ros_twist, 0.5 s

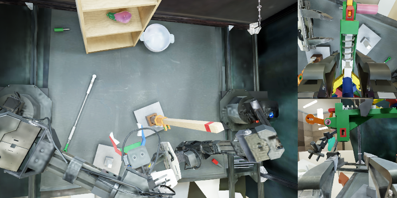R -224 11 163, -29 83 48, 94 33 0, 44. L -209 68 256, -3 -3 -100, -34 94 -2, 25. Camera -4 200 850, 6 -26 -96, -1 -97 26

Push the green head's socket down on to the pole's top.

right_twist: {linear: {x: 0.000, y: 0.001, z: -0.002}, angular: {x: 0.00, y: 0.00, z: 0.00}}
right_gripper: {position: 0.044}
left_twist: {linear: {x: -0.001, y: -0.001, z: 0.001}, angular: {x: -0.01, y: 0.01, z: 0.01}}
left_gripper: {position: 0.014}
